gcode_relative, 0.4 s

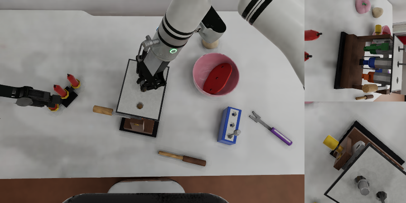R 352 8 229, -17 30 -94, -86 -51 0, 12. L 305 226 228, -2 -84 -54, -1 -54 84, 39. Camera 149 3 782, 27 -3 -96, -1 -100 3

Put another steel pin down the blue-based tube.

T1 G91 G1 X-0.1 Y0.5 Z-0.3 A0.0 B0.4 C0.0 S25.7
T2 G91 G1 X0.0 Y0.0 Z0.0 A0.0 B0.0 C0.0 S37.7
